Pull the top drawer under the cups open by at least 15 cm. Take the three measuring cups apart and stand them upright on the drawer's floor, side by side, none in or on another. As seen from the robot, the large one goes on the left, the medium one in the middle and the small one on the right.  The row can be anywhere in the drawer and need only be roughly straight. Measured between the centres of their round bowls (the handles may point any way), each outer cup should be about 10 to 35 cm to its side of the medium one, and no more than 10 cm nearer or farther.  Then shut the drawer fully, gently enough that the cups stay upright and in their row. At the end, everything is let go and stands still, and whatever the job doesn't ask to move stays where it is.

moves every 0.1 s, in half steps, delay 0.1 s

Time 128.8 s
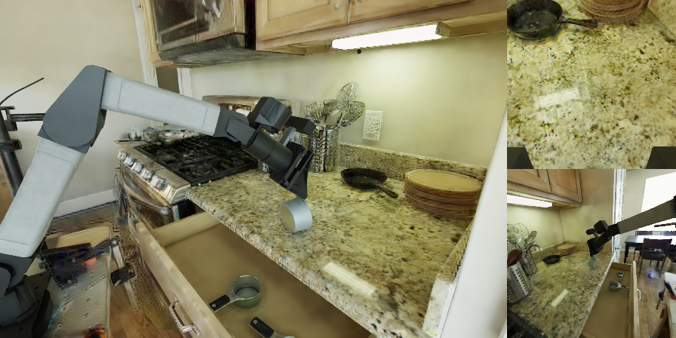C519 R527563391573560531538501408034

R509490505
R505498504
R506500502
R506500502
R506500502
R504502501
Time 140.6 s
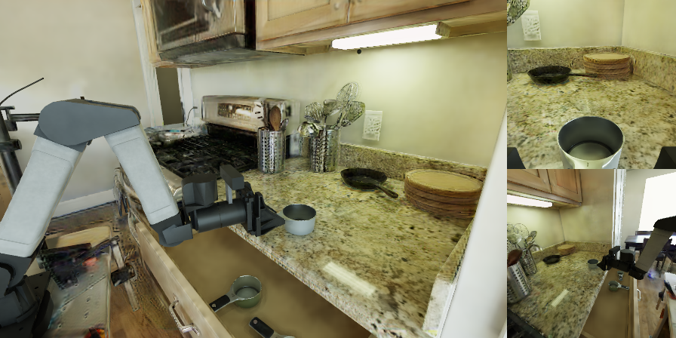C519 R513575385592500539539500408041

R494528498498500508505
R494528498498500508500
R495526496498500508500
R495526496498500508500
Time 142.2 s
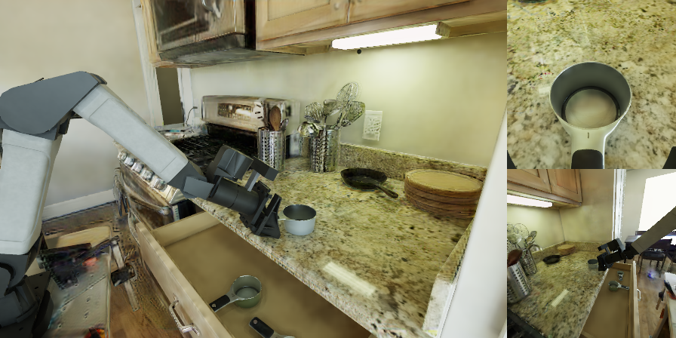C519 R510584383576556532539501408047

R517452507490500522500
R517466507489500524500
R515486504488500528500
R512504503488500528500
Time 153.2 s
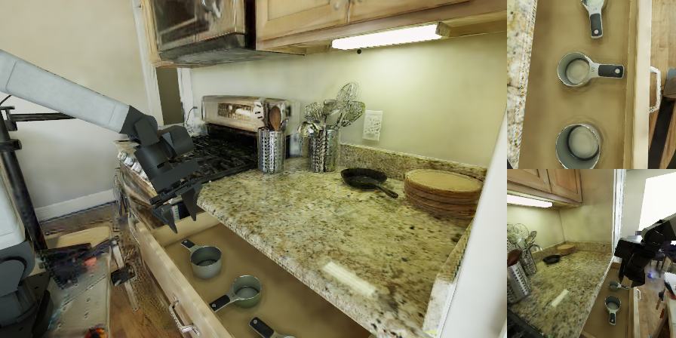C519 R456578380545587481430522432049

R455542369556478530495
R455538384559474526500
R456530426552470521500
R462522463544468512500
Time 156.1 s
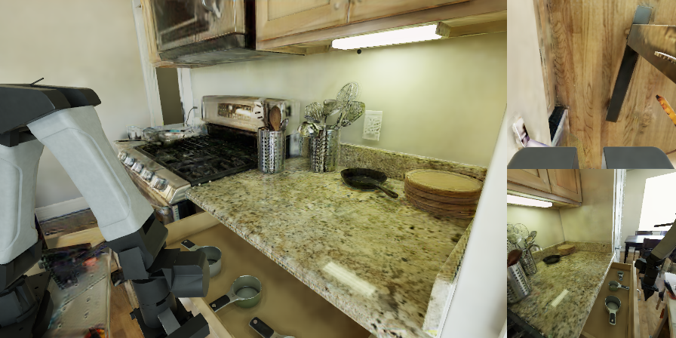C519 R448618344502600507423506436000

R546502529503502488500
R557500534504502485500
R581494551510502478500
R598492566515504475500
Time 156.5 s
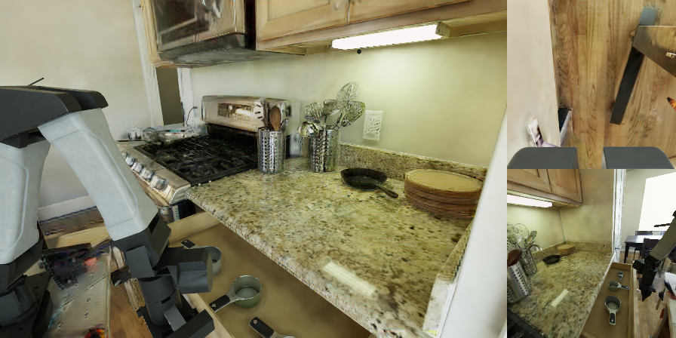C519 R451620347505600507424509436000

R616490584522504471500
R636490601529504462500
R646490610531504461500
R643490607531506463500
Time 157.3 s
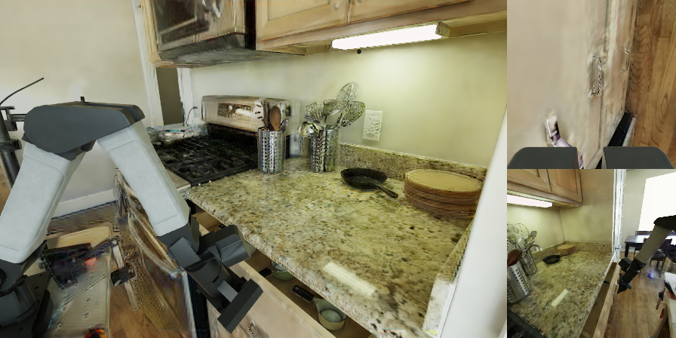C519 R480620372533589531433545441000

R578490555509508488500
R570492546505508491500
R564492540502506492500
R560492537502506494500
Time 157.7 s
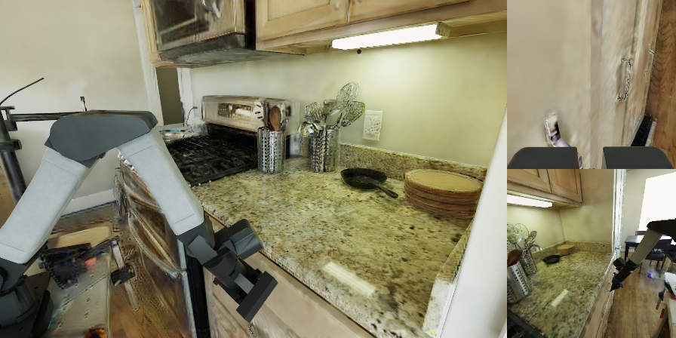C519 R489620379537586535434551445000

R548492528500506494500
R538492521500506494500
R531492515500506494500
R528492512500504494500
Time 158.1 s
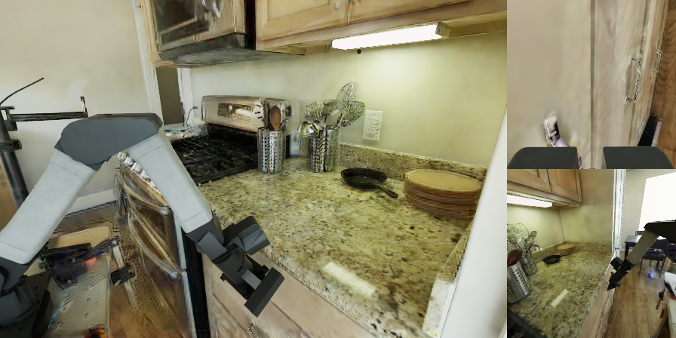C519 R492620381537586536434551445000

R528492512500504494500
R528492512500504494500
R528492510500504494500
R523492508500504494500
R520492503499504496500
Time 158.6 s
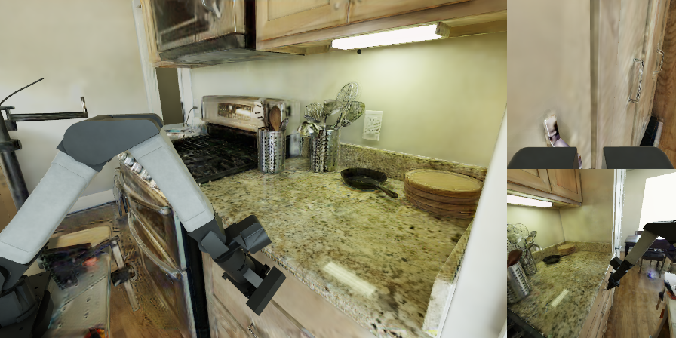C519 R493620382537586536434552446000

R518494503499504496500
R501486488500502494500
R481480472500502494500
R464456459500502494514
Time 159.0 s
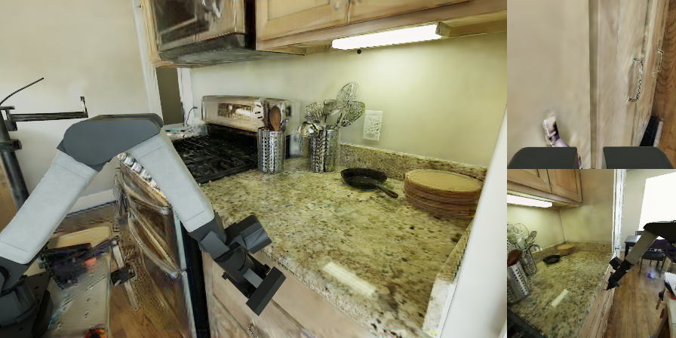C519 R493620382538585536434552446000

R445428450499502498512
R459384454499500496536
R472356465500498492522
R483374479501496490522
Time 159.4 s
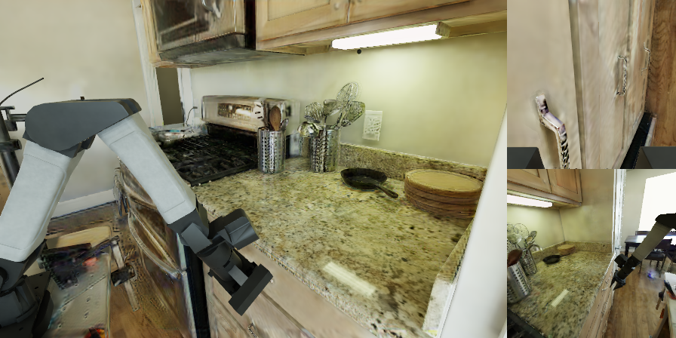C519 R486610376537587533431550447033

R484406483503494490507
R481454486501494496505
R482480489
R486484492
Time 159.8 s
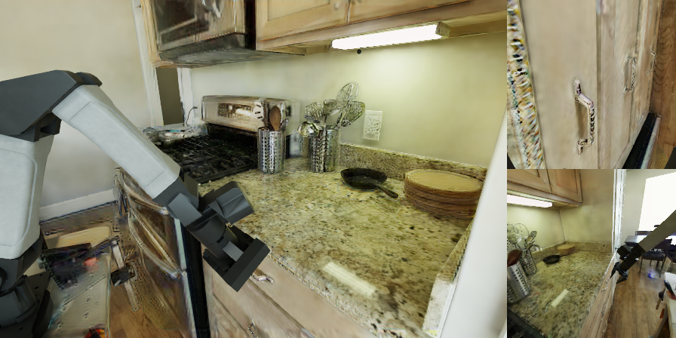C519 R486597375540585533433552447047

R486484492
R485484494
R485484494
R487486494
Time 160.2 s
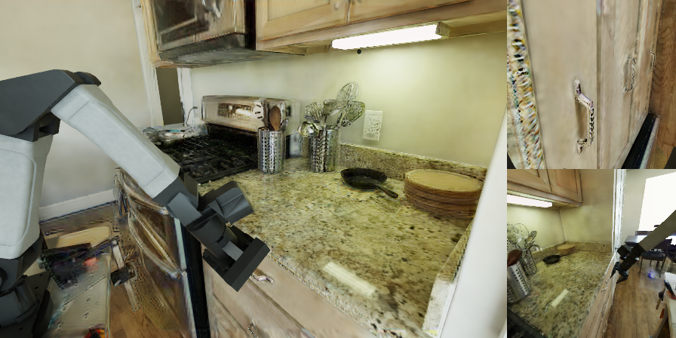C519 R486597374541585533434552447047

R488494497
R490500499
R492504500
R496502501
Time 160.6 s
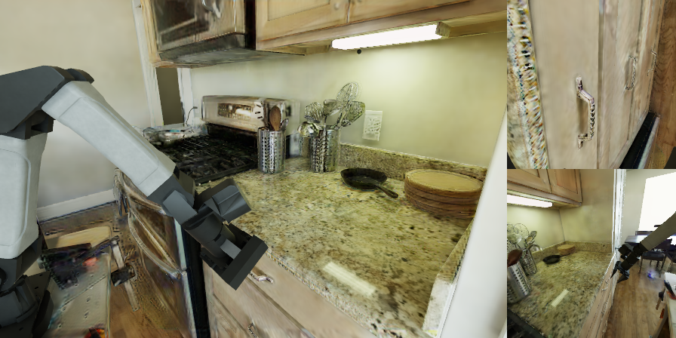C519 R485595374540585535435553446047

hold
hold
hold
hold
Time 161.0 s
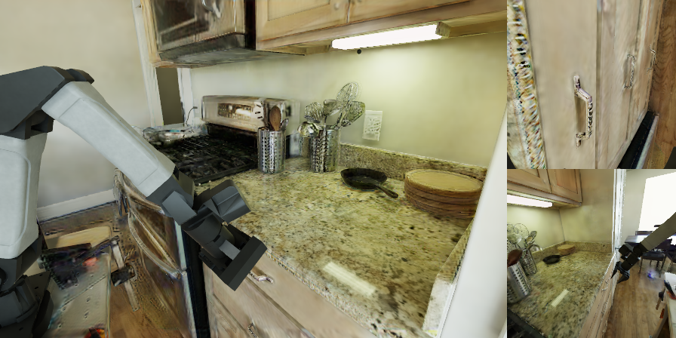C519 R484596374540585535435553446047

hold
hold
hold
hold
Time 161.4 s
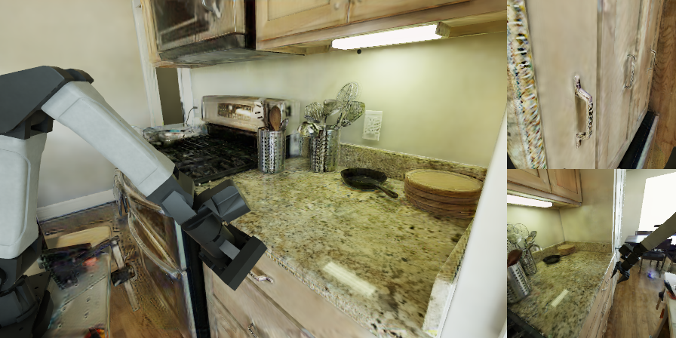C519 R484596374540585535435553446047

hold
hold
hold
hold
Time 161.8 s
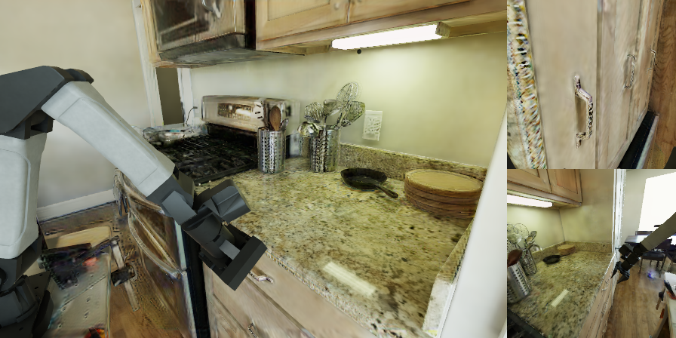C519 R484596374540585535435553446047

done
